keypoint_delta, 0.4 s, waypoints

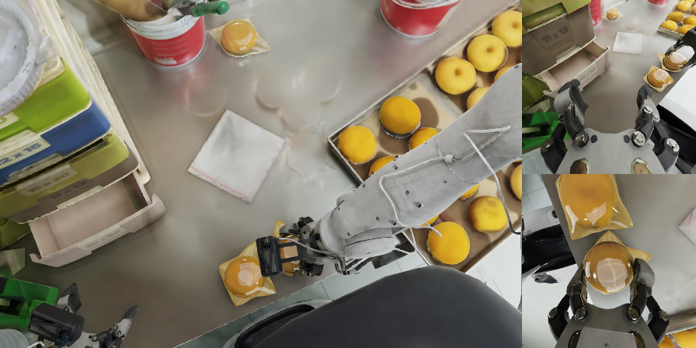R 64 970 120, -42 90 -8, -18 1 98, 79. L -259 823 26, 27 40 88, 95 1 -30, 91. Camera 1001, 0 96 28, 100 0 0

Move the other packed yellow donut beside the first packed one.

R501513501499501506500500497 L500500500504500499496500501
